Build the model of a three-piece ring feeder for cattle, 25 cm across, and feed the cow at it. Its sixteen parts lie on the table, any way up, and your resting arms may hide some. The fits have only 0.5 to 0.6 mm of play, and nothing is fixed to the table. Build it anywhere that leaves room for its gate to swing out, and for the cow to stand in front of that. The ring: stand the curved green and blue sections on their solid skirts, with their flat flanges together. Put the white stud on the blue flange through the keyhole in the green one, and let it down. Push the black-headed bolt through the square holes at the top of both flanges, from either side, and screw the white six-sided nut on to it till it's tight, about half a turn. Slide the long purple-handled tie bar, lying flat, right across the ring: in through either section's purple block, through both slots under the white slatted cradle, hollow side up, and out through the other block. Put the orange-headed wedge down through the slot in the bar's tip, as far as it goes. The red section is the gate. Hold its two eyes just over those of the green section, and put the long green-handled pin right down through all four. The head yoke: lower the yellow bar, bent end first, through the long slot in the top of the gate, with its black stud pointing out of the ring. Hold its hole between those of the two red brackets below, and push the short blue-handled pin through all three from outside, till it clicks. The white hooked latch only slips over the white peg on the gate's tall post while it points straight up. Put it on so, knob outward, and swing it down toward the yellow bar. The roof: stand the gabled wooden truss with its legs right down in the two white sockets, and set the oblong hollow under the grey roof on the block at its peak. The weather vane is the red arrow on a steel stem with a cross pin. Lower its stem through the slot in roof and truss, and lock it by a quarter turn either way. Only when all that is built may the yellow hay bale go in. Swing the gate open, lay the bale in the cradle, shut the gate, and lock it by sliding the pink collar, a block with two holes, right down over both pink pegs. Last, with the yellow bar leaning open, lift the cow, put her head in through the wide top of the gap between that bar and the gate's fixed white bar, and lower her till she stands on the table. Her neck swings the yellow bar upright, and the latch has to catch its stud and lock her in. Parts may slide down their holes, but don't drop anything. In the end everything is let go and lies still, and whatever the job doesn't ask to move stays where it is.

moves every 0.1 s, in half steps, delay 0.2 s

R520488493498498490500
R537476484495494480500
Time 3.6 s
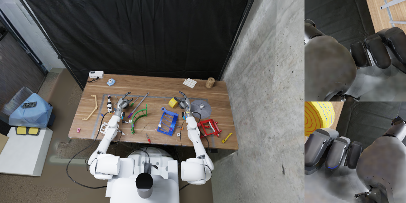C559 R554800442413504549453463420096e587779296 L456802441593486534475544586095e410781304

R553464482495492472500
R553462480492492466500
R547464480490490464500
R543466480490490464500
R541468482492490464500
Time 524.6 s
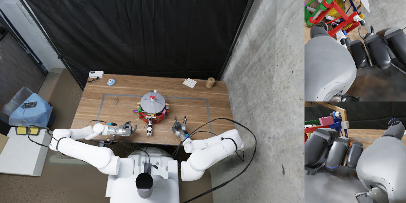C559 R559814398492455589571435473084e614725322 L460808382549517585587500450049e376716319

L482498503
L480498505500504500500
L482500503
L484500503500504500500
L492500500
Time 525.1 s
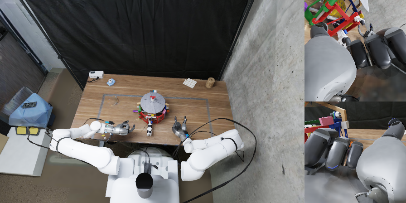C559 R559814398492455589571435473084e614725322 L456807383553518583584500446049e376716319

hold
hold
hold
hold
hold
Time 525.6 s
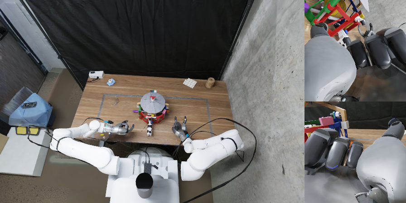C559 R559814398492455589571435473084e614725322 L455807383554518582584500445049e376716319

hold
hold
hold
hold
hold
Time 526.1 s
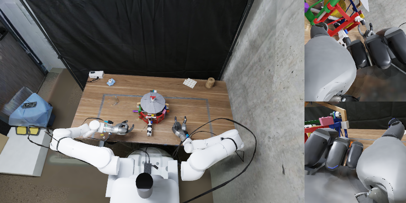C559 R559814398492455589571435473084e614725322 L455807383554518582584500445049e376716319

hold
hold
hold
hold
hold
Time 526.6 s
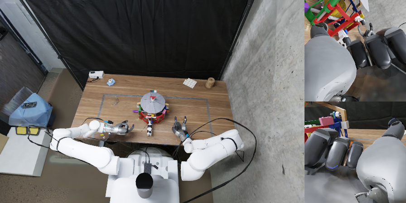C559 R559814398492455589571435473084e614725322 L455807383554518582584500445050e376716319

done
